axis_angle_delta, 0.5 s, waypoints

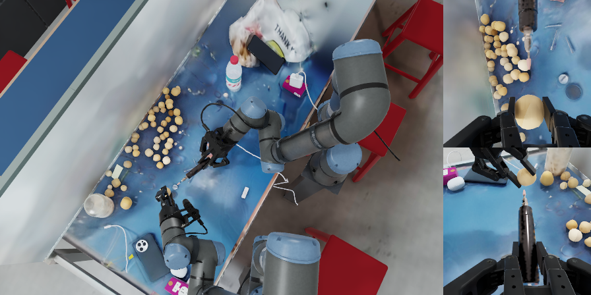R 418 -16 147, 27 71 -65, 94 -35 0, 24. L 479 141 139, 57 -50 -65, -63 24 -74, 34. Camera 199 181 1413, 15 -22 -96, -86 -51 -2

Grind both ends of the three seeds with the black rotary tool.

right position: -0.1 -0.4 0.0; gripper: 0.0
left position: 0.2 0.4 0.1; rotation: -0.73 0.61 0.30 24.5; gripper: 0.0
